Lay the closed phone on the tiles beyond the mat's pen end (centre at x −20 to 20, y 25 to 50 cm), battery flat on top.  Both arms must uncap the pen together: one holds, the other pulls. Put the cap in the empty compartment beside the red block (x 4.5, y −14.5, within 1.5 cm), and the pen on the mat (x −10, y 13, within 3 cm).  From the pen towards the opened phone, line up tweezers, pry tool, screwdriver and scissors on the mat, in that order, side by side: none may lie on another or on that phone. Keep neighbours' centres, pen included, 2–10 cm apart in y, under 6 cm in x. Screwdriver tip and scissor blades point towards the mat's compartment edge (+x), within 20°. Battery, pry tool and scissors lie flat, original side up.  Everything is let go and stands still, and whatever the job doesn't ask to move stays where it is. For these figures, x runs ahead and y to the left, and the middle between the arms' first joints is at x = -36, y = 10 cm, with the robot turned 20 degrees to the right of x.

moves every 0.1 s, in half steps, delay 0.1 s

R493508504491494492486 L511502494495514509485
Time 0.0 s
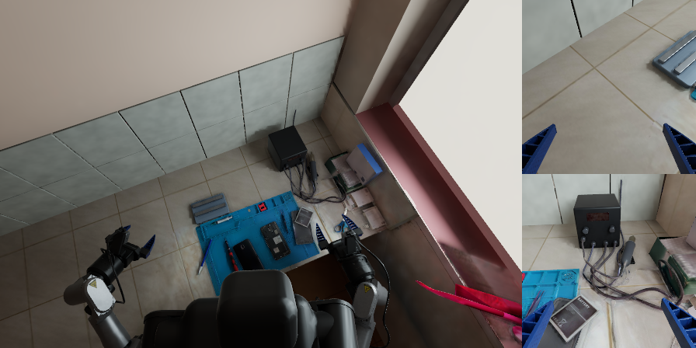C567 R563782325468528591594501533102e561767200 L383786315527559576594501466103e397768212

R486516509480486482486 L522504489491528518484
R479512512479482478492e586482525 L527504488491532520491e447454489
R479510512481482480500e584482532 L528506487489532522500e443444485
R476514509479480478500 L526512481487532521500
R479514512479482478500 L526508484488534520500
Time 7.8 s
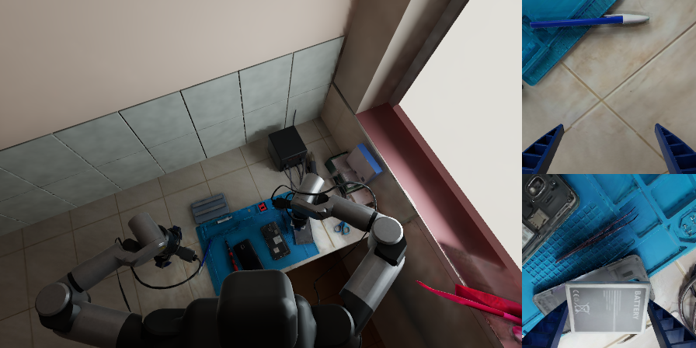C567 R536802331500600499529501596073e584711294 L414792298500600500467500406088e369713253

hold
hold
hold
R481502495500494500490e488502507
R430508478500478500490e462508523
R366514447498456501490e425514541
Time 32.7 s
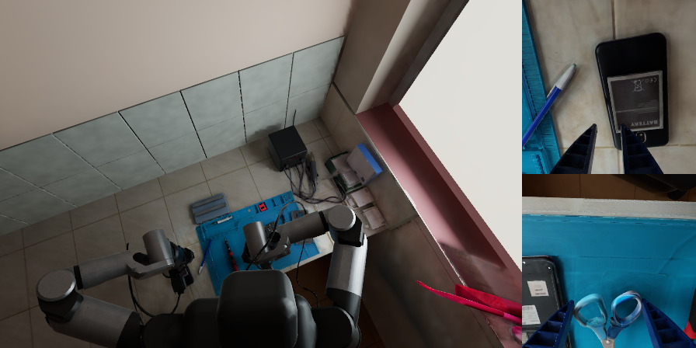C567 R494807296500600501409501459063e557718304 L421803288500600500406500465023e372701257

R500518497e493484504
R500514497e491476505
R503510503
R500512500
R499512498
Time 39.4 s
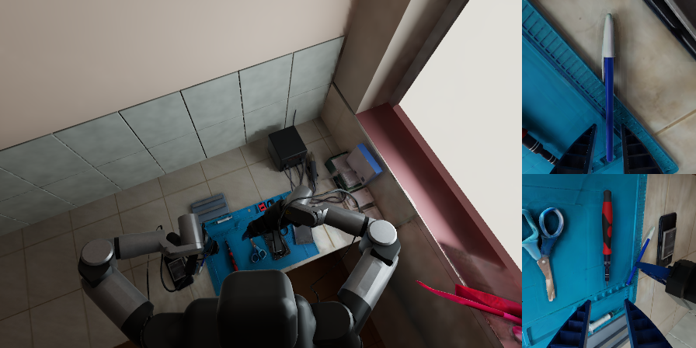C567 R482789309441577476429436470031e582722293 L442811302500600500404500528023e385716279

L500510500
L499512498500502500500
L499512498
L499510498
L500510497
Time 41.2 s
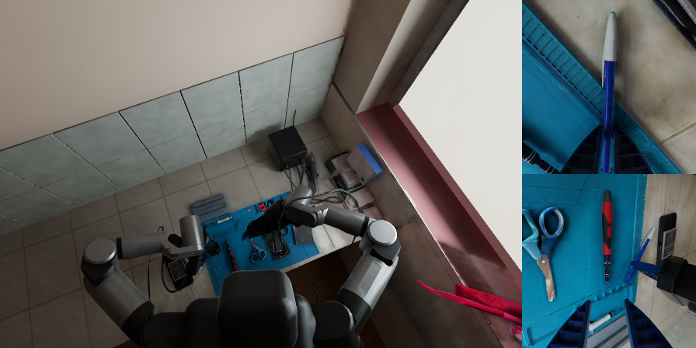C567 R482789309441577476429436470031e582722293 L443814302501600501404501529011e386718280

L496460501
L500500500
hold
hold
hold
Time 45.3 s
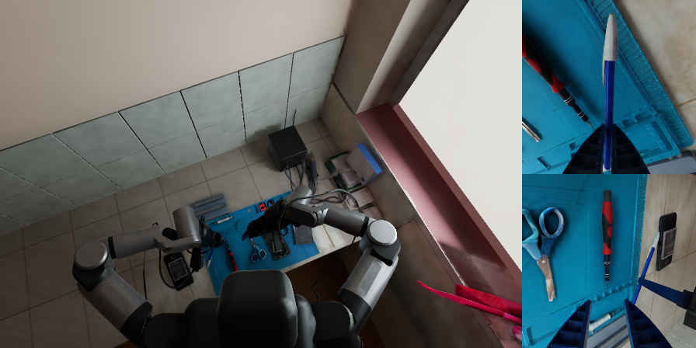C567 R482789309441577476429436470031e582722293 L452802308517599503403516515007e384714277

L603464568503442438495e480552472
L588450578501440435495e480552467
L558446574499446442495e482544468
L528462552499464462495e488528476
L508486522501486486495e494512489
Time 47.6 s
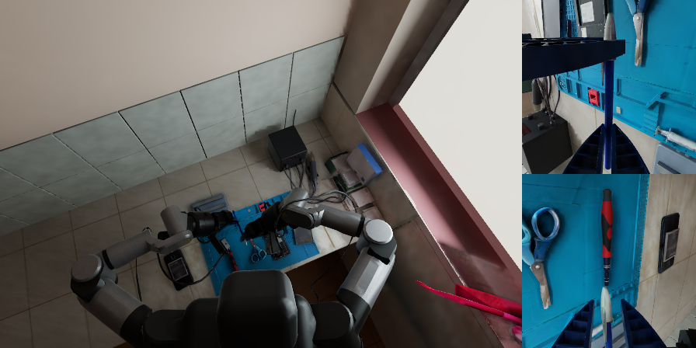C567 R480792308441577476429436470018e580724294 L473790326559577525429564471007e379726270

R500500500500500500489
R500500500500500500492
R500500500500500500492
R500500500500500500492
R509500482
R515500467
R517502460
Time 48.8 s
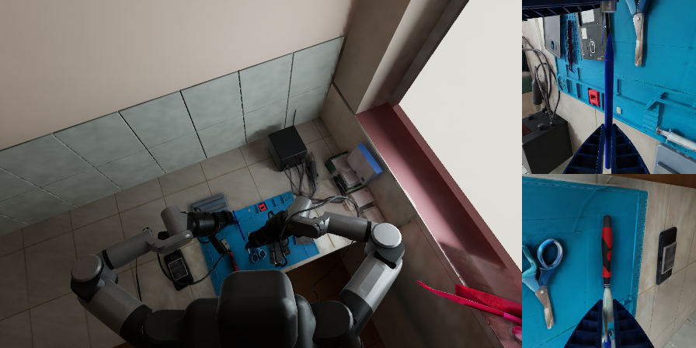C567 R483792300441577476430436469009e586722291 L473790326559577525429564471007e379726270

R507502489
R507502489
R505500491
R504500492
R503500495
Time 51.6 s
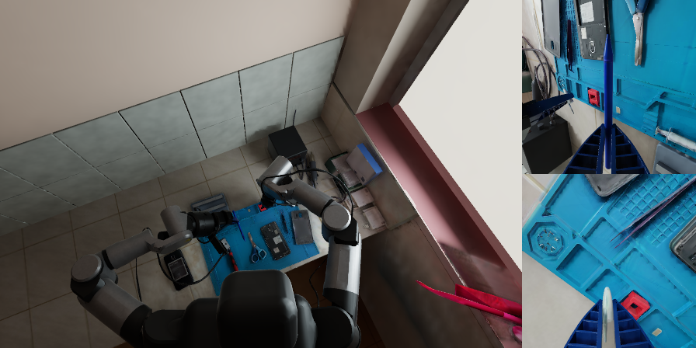C567 R507806351500600501458500409009e552719305 L473790326559577525429564471007e379726270

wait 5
R502504499
R502510499
R502512499
R502514499
R501512502
R501514502e496490501
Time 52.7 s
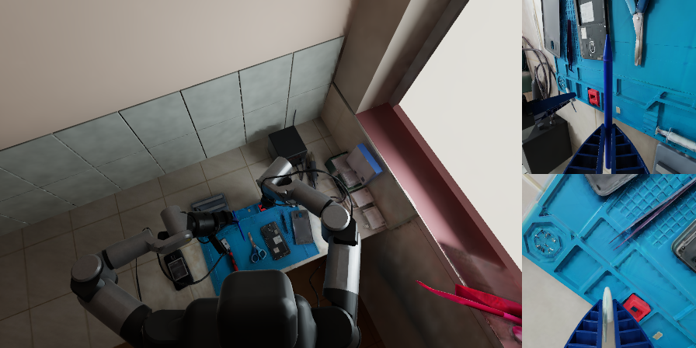C567 R506807351500600501458500409009e552719305 L473790326559577525429564471007e379726270

R501514502e496488501
R505510503
R503510500
R500510500
R502512499
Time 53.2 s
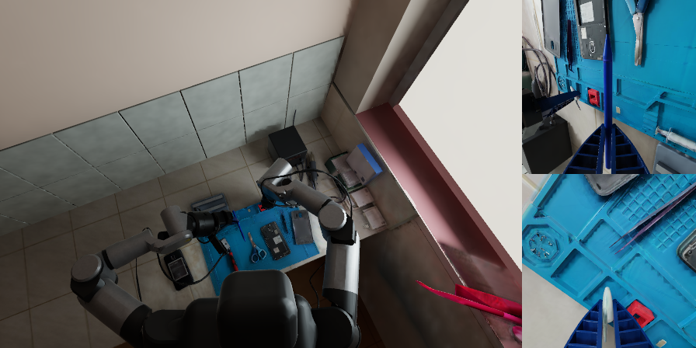C567 R507810351500600500458500409009e551718305 L473790326559577525429564471007e379726270

R502514499
R503514500
R503512500
R500508500
R500504500
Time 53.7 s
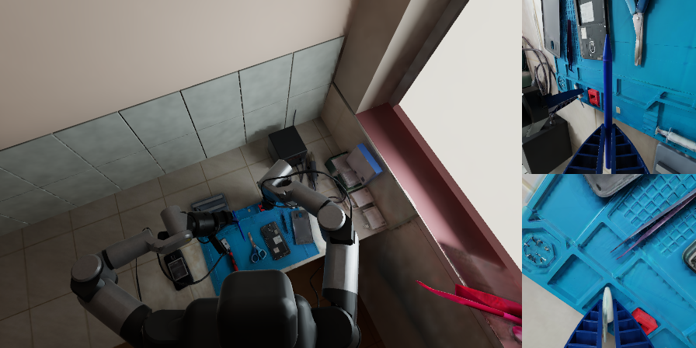C567 R507813351500600500458500409009e550720305 L473790326559577525429564471007e379726270

hold
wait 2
R500502500500500500514
R500502500500500500506
hold
hold
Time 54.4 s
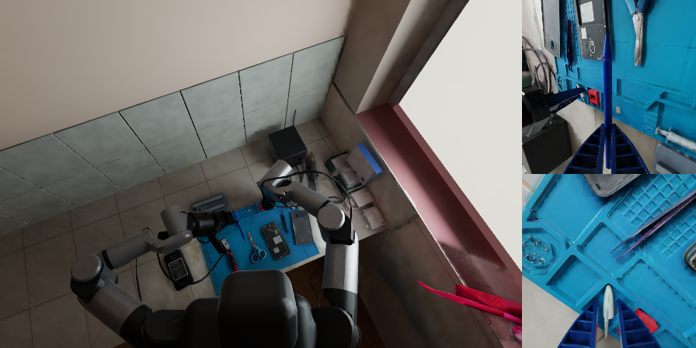C567 R507813351500600500458500409016e550720305 L473790326559577525429564471007e379726270

hold
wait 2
R500478500
R500456500
R532426495501516502507
R562412488501532502507
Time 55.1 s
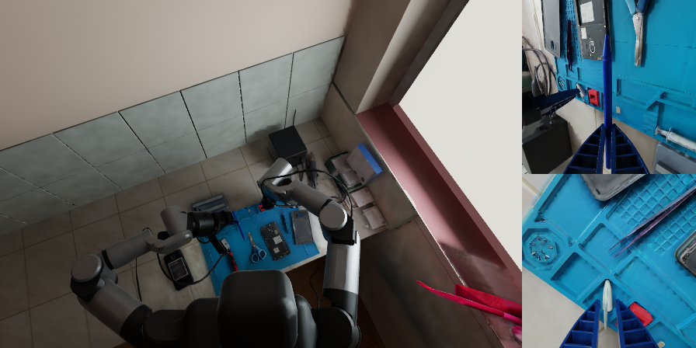C567 R508808350500600500456500410016e552717305 L473790326559577525429564471007e379726270

R549442493500522500500
R512478498e513476497
R496496498e500488500
R503498503
hold
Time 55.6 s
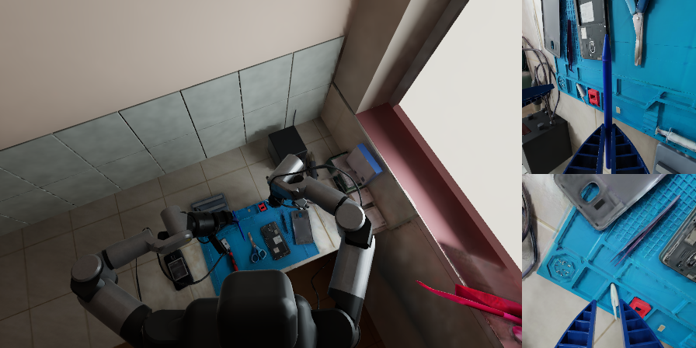C567 R515799349500600500445500416021e561710304 L473790326559577525429564471007e379725271

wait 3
L503508487495500504495e504500505
L502530455483502514495e511496517
L497554417473506527495e523492531
L480566394467506542495e532488541
L455564392472504554495e538484546
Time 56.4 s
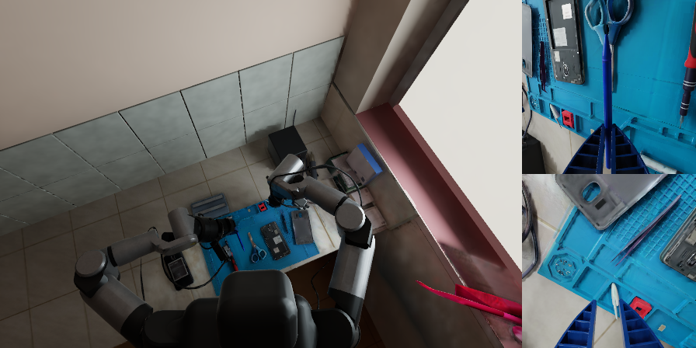C567 R515799349500600500445500416021e561710304 L472798315547587512421548462007e382724274

L432550405480502558495e541478547
L419534430489500556495e539476541
L425518456497500549495e532478533
L451506478500500531495e523486522
L482500494502502512495e509492508
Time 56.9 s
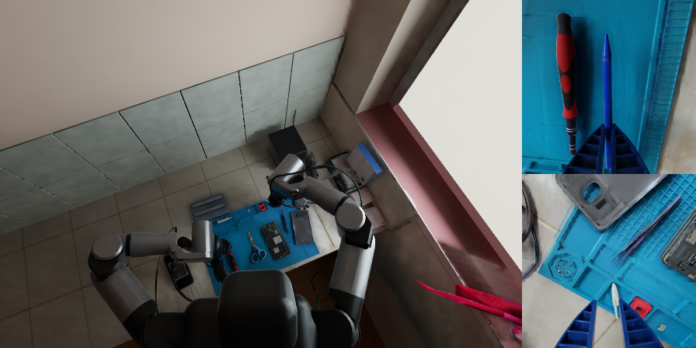C567 R515799349500600500445500416021e561710304 L454809295503600499410502456006e390720284

L496498501
hold
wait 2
L501504502
L501508502
L500510500
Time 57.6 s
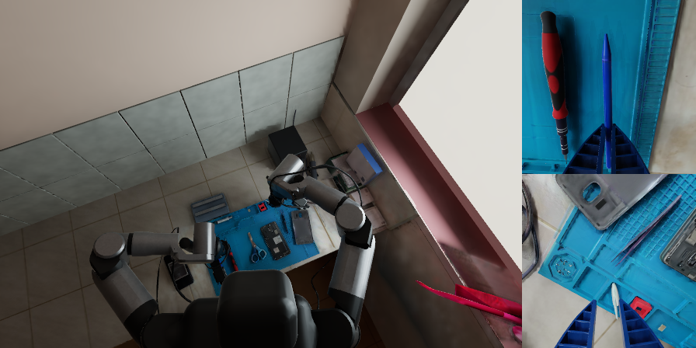C567 R515799349500600500445500416021e561710304 L453809295500600500410500457006e392719284

L500510500e505486506
L502510499e509482508
L498508501
L500510500
L501510502
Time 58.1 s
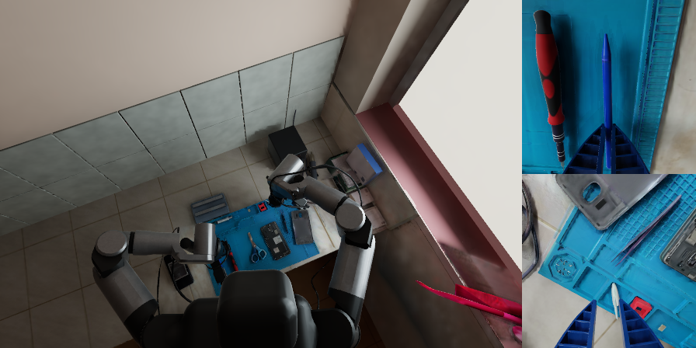C567 R515799349500600500445500416021e561710304 L453811295500600500410500457006e393718286

L502512499
L502512499
L500510497e507492505
L502506499e507486505
L500500500
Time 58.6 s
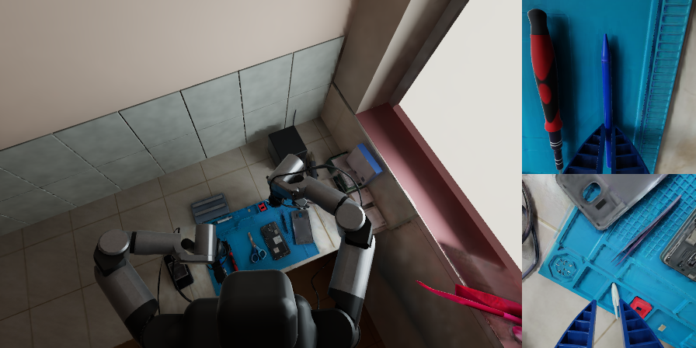C567 R515799349500600500445500416021e561710304 L453813295500600500410500457007e393718286

hold
hold
hold
L500500500500500500514
L500500500500500500512
L500500500500500500508
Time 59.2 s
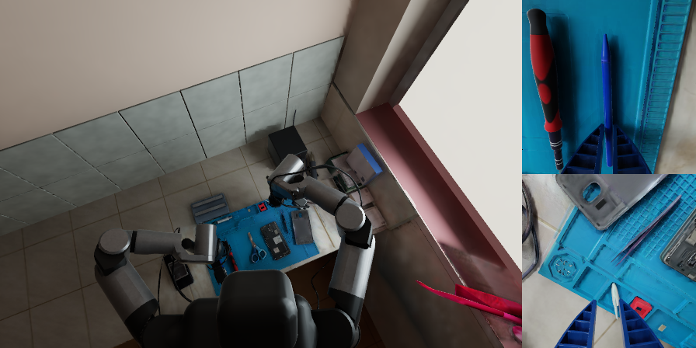C567 R515799349500600500445500416021e561710304 L453813295500600500410500457009e394717286

hold
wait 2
L500484500
L500466500
L519462498502508499511
L533468493502516499511
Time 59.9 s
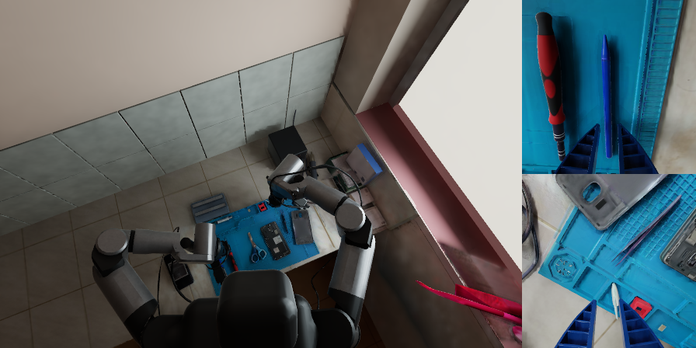C567 R515799349500600500445500416021e561710304 L453809295500600500409500458020e394715286

L525482492500512500507
L509492498e511488507
Le504490502
hold
hold
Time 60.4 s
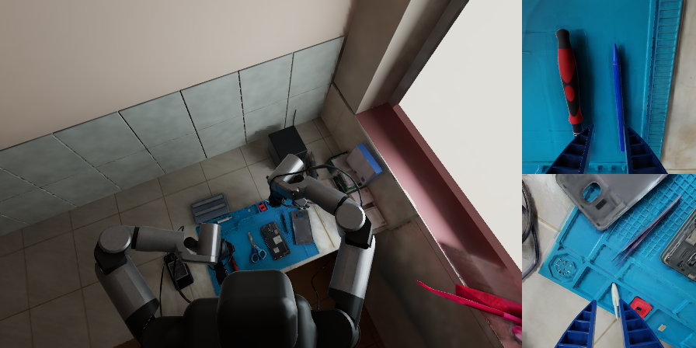C567 R515799349500600500445500416021e561710304 L457806294500600500407500463028e397713289

hold
L523504494e519514513
L567510481e558538533
L580510478e568546535
L548504486e538526518
L512502498
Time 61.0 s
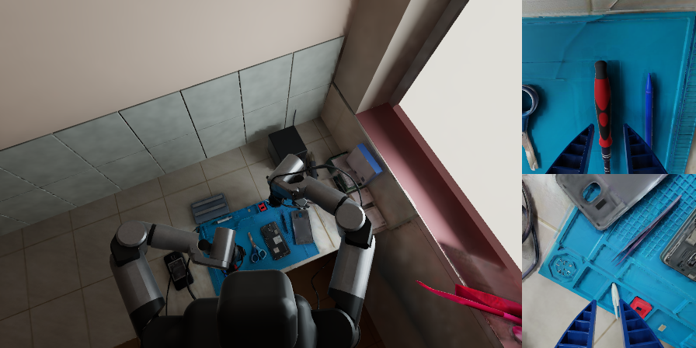C567 R515799349500600500445500416021e561710304 L468807290500600500407500463028e405718293

hold
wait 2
L498504504
L498508504
L498510501
L500510500e509478505
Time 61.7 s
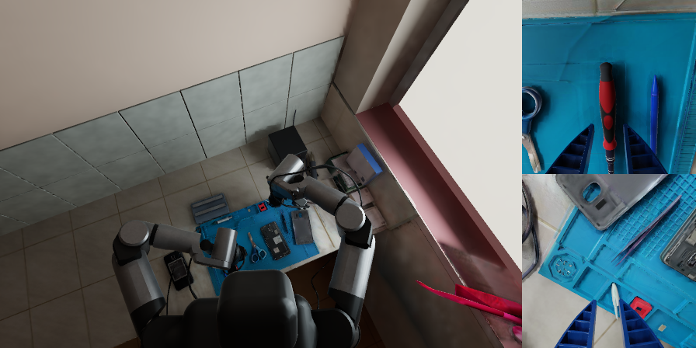C567 R515799349500600500445500416021e561710304 L468808291500600500407500463028e406719294

L501510502e511474507
L497508505
L498508501500498500500
L500508503
L500510500
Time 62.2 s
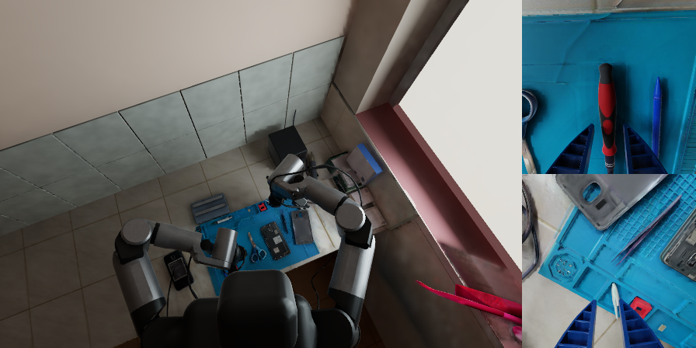C567 R515799349500600500445500416021e561710304 L468811291500600500407500463028e408716294

L500510500e508490504
L500510500e509488505
L498508504
L500508503
L501504502
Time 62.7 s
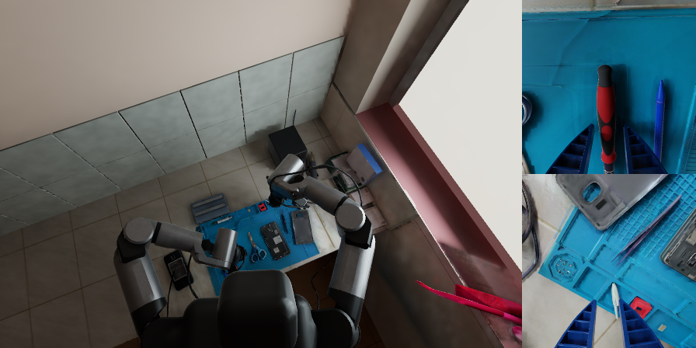C567 R515799349500600500445500416021e561710304 L468813291500600500407500462028e409716295

hold
hold
hold
L500500500500500500472
L500500500500498500472
L500500500500500500486
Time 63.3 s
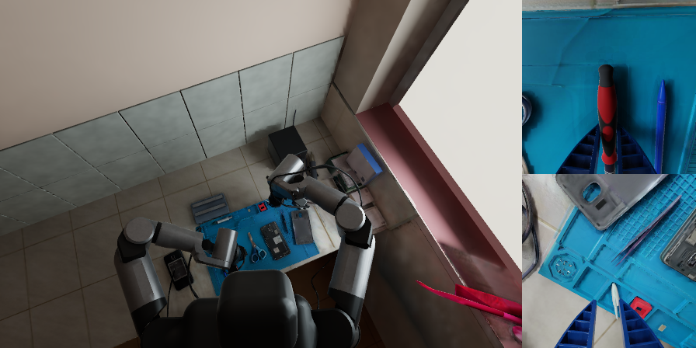C567 R515799349500600500445500416021e561710304 L468813292500600500407500462015e409716295

L500500500500500500487
L500500500500500500487
L500492500
L500484500
L524470507
L544462513
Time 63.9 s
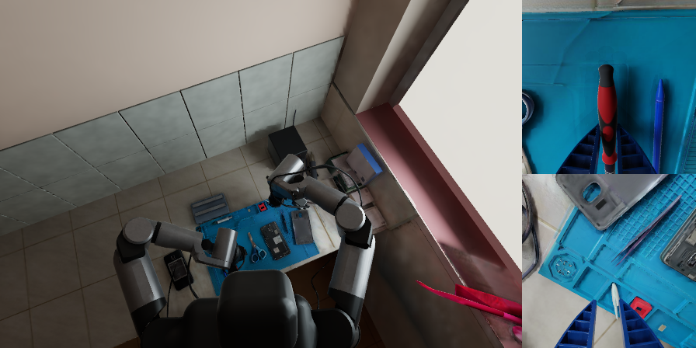C567 R515799349500600500445500416021e561710304 L469811291500600500408500462015e410715295

L557456515
L555456514500498500490
L535474510e533472509
L512490505e514480501
hold
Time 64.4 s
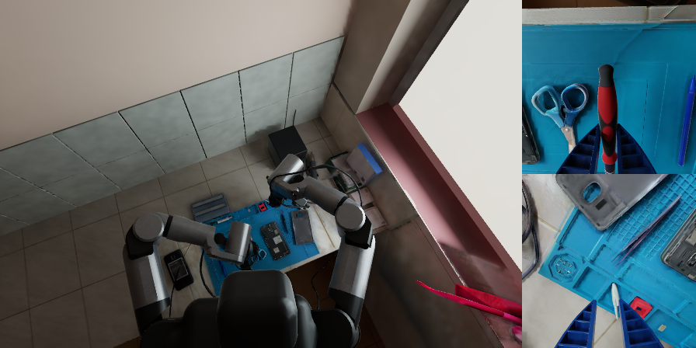C567 R515799349500600500445500416021e561710304 L479803294500600500408500461015e418710298

hold
hold
L500508500
L501514502
L503518500
L503516500
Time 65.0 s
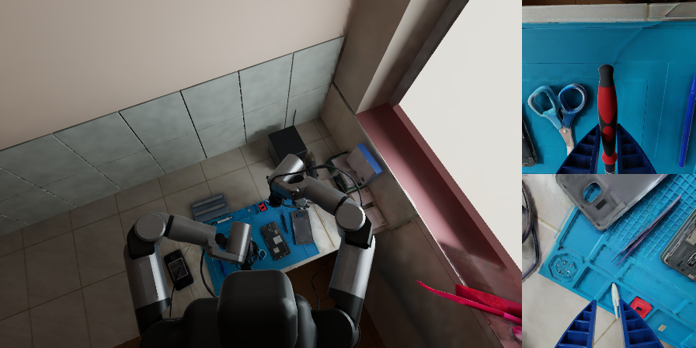C567 R515799349500600500445500416021e561710304 L479805294500600500408500461015e419710298

L503516500
L501514502e507498502
L501512502e507496502
L500510503
L503510500
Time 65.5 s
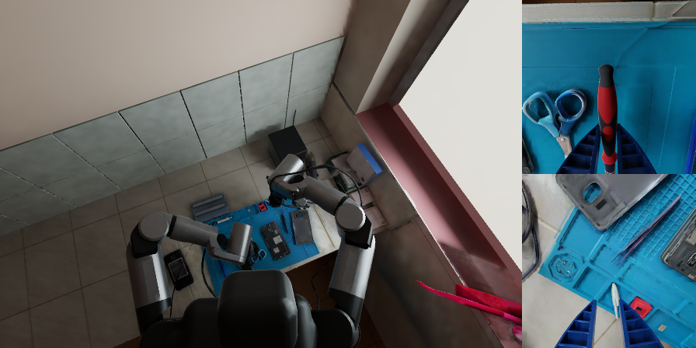C567 R515799349500600500445500416021e561710304 L480808294500600500408500461015e421711299

L503510500
L503510500
L501510502
L501512502
L501512502
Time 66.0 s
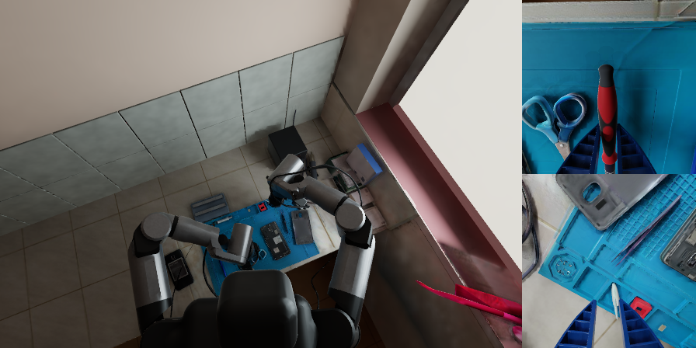C567 R515799349500600500445500416021e561710304 L480811294500600500408500461015e422712299

L502510499
L503510500
L501510502
L501508502
hold
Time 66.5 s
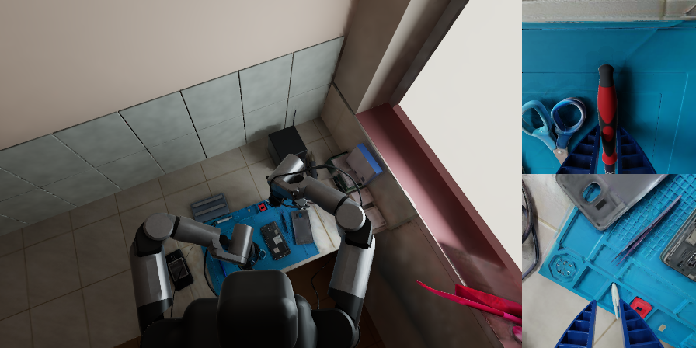C567 R515799349500600500445500416021e561710304 L480813294500600500408500461015e422714299

hold
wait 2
L500500500502500499514
L500500500500500500512
L499500498500500500509
hold
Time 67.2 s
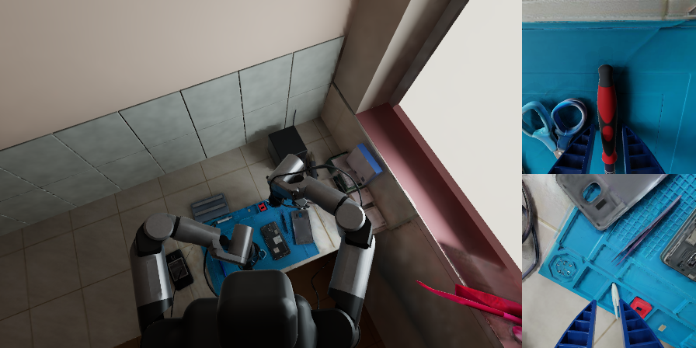C567 R515799349500600500445500416021e561710304 L481813294500600500408500461026e422714299

hold
hold
L500480500
L500460500
L471446506500490500500
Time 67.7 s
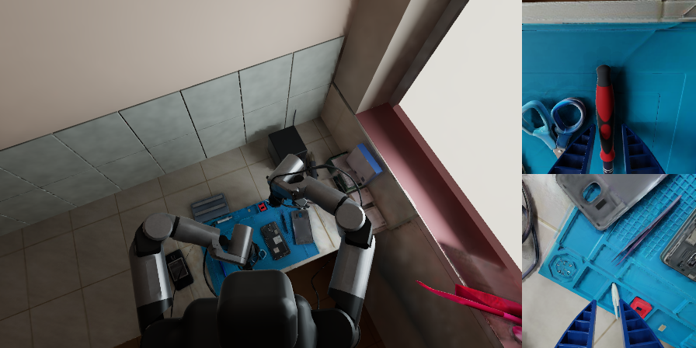C567 R515799349500600500445500416021e561710304 L480811294500600500408500461026e421713299

L439444511500480500500
L455466508500486500500
L488488502
hold
hold
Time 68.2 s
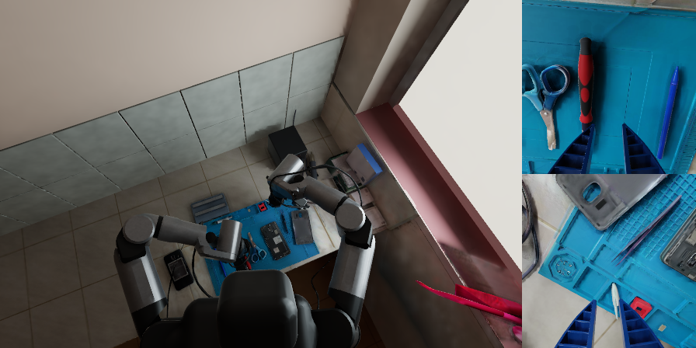C567 R515799349500600500445500416021e561710304 L473803295500600500412500453026e412707296

hold
L497498503e493500498
L488496510499500496500e472506492
L468494518496498493500e443516477
L446492526497496490500e418522464
L423492530497496490500e403522448
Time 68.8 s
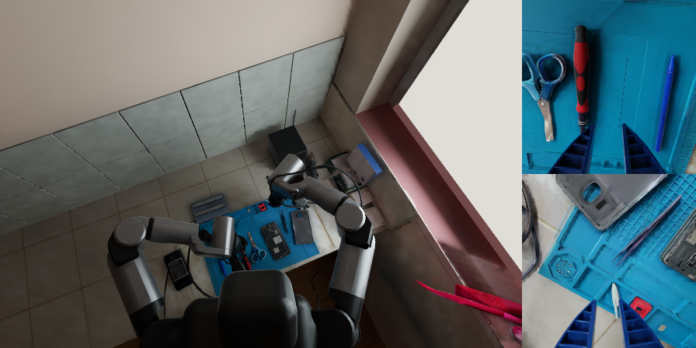C567 R515799349500600500445500416021e561710304 L469802298504600499411503454026e405708292

L399494529498496494500e398518433
L380494524500494497500e400512419
L363494517501496502500e407504409
L356494507501496504500e421492407
L360492496502496509500e436484410
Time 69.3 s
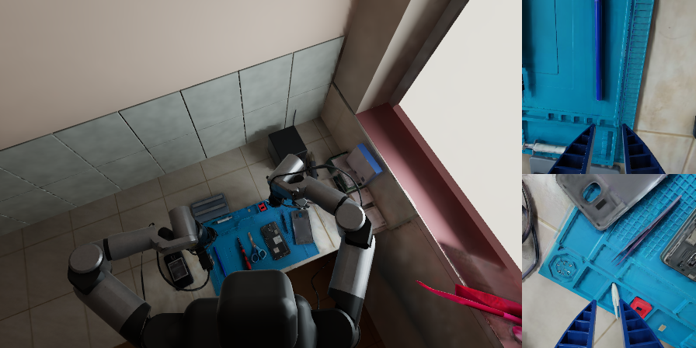C567 R515799349500600500445500416021e561710304 L440799305507600499412506453026e382711274

L375490489502498512500e455480423
L403490486500500510500e470480442
L441494489499500506500e484488464
L476498493e494496487
L495500497
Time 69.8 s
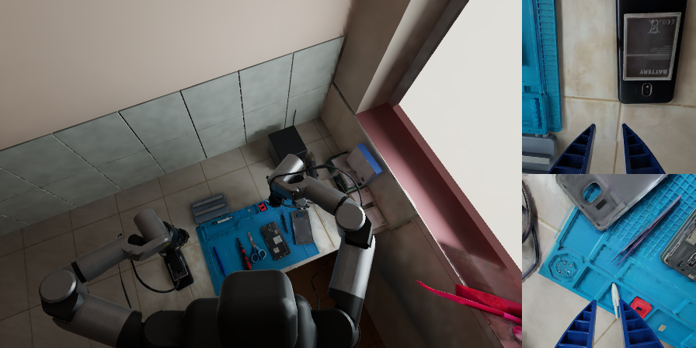C567 R515799349500600500445500416021e561710304 L416797303500600501412501453026e372707259

hold
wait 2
R517506496501506502500e519504495
R564522486498524504500e562518480
R622540472495544507500e608534458
R666548459495558504500e634536433
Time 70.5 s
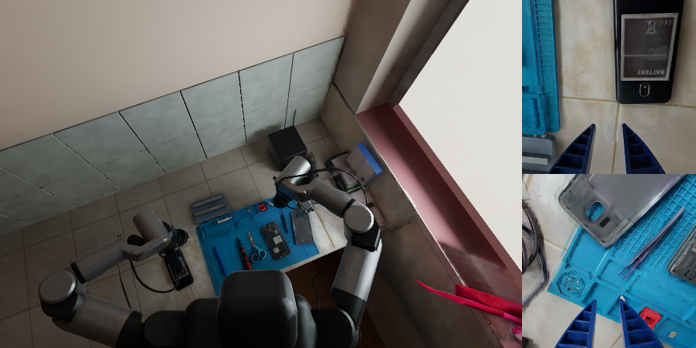C567 R524801348498600500436499423021e569711300 L416797303500600500412500453026e372707258

R681540449497560500500e632526418
R661524447501550494500e606510418
R608512461502532496500e567500440
R539504481500512500500e527500473
R505502496
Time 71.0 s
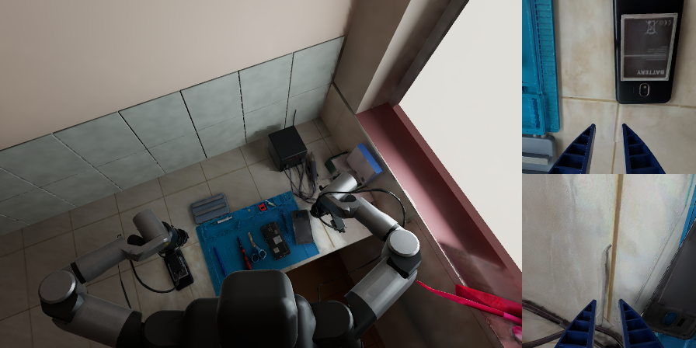C567 R559808338500600500411500455021e594716285 L416797303500600500412500453026e372707258

hold
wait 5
R500504500
R500508500500502500500
R500510500
R502512499500504500500
